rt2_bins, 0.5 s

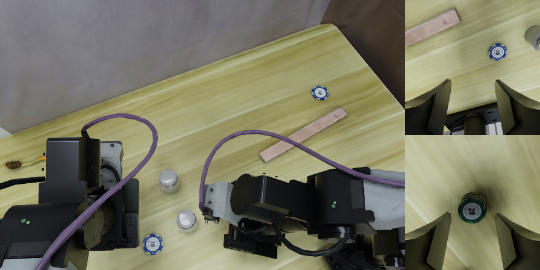R 130 -50 48, 25 40 -88, 85 -53 0, 60. L 210 178 122, 30 -12 -95, -38 -92 -1, 60. Camera 56 80 702, 40 -18 -90, -41 -91 0

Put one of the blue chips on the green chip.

0 155 92 150 129 128 126 79 121 116 114 129 128 88 79
